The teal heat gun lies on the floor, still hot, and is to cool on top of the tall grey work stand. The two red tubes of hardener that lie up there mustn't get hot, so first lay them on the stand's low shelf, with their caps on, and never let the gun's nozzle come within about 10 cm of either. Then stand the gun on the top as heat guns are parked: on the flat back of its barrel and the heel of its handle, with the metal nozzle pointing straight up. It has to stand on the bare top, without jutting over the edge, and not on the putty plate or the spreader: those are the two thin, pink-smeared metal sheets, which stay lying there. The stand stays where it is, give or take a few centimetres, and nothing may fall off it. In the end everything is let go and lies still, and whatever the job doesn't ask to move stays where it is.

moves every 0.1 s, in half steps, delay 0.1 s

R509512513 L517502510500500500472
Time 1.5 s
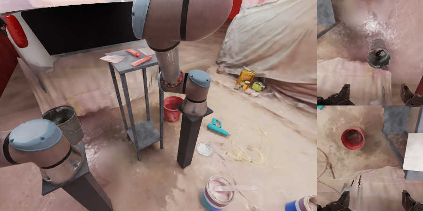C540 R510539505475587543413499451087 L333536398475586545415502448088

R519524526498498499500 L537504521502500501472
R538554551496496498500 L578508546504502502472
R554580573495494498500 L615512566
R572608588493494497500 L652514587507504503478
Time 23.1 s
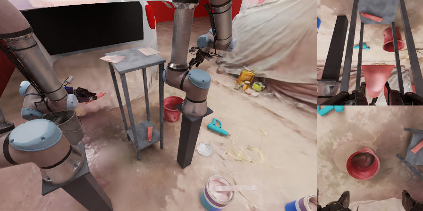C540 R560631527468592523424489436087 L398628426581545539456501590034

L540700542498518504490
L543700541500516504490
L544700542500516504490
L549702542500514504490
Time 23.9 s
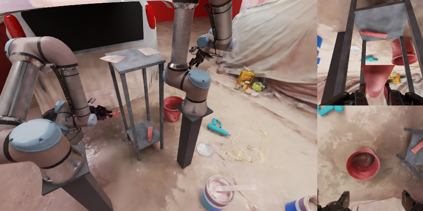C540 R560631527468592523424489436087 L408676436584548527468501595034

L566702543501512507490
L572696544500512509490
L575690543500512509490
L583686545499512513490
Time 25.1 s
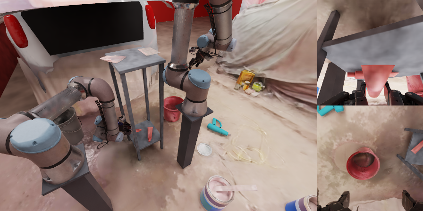C540 R560631527468592523424489436087 L438742453579559515481500598034

L552590515
L533568509
L522552506
L514538504500500500514
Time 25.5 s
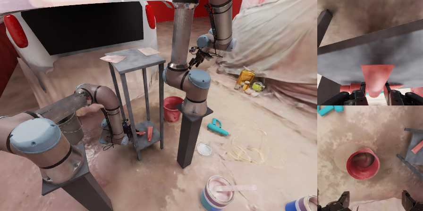C540 R560631527468592523424489436087 L445754455579560514482500598034

L507526503500500500514
L505518502500500500514
L504510502500500500514
L502506501500500500514
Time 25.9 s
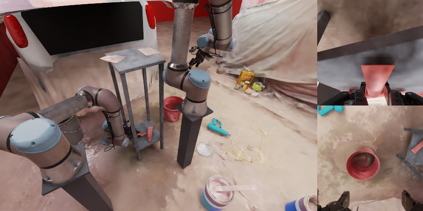C540 R560631527468592523424489436087 L446757456579560514482500598040

L502504501
hold
hold
hold
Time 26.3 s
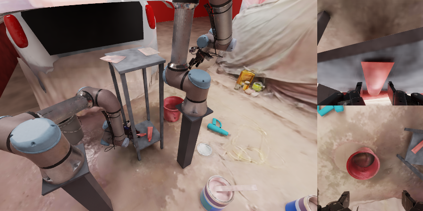C540 R560631527468592523424489436087 L446758456579560514482500598048

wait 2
R513512495 L498480499
R529526489501498503500 L494458499
R551548479 L483434494
R571566471504498506500 L469412495
R586582465503498508500 L437406478
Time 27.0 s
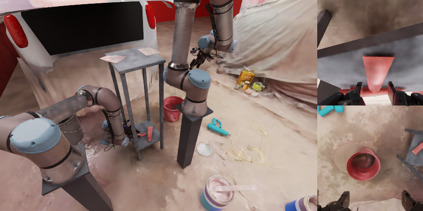C540 R563633526467591523424489436087 L446755455579560514482501598048

R597594461503496508500 L411404464
R605604458503496508500 L375410452502502501500
R609612458503496508500 L348414442
R614624458501494507500 L325424435500502500540
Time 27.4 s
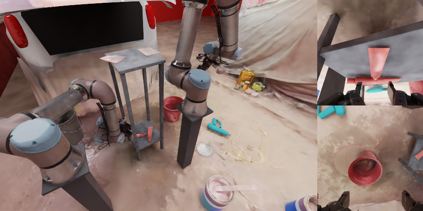C540 R575644522464590524425488435087 L436744452579560514482500598048

R619630460499494506500 L310430431501500498540
R626642461498492505500 L313440432501500498540
R629652462497492503500 L322448436501498498540
R633664464495490502500 L350456447501498498534
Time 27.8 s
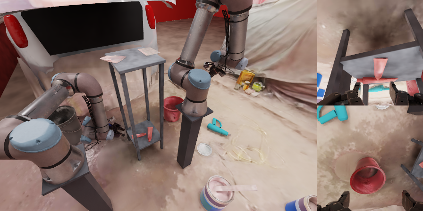C540 R589659517461589523428485433087 L414736444578560514483500598062

R635672465494490499500 L375464456501498498519
R636680467492488498500 L404472465
R637686470490488498500 L427478473
R635692474490488498500 L451484482
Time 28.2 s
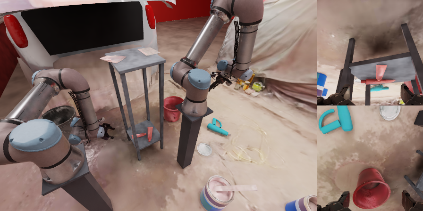C540 R605679513460589519430484430087 L398732438579560514482500598088

R632694475489488495500 L469488490
R629698478489488495500 L485492495
R629700478489488495500 L492494498
R626702480488486492500 L496494500
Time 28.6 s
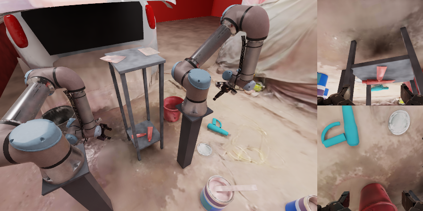C540 R621702510460591513434482427087 L394731436579560514482500598088

R624702480488486492500 L497496501
R619704480488486492500 L497496501
R615706480488486492500
R608710481488488492500
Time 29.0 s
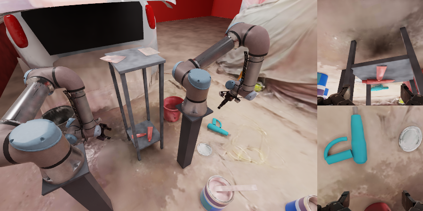C540 R636726508462592507437480425087 L393731436579560514482500598088

R601712482488488492500
R583704483490490493500
R567696484492490494500
R539668487494494495500
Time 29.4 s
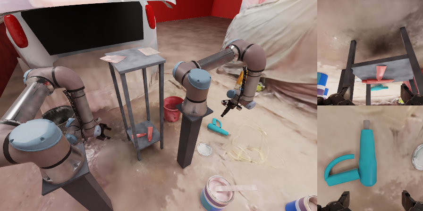C540 R648751507465594501441478423087 L393731436579560515482500598088

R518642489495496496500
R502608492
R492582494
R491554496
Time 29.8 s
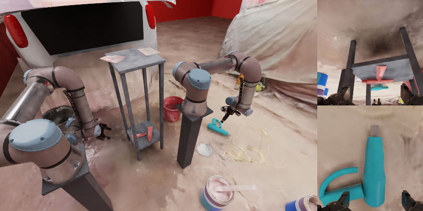C540 R652769505467594498442478422087 L393731436579560515482500598088

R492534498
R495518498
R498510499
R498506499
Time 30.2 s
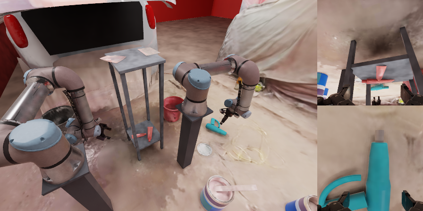C540 R651774505467594498442478422087 L393731436579560515482500598088

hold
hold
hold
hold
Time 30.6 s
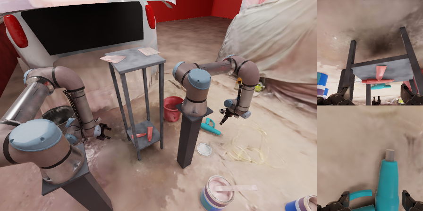C540 R651775505467595498442478422087 L393731436579560515482500598088

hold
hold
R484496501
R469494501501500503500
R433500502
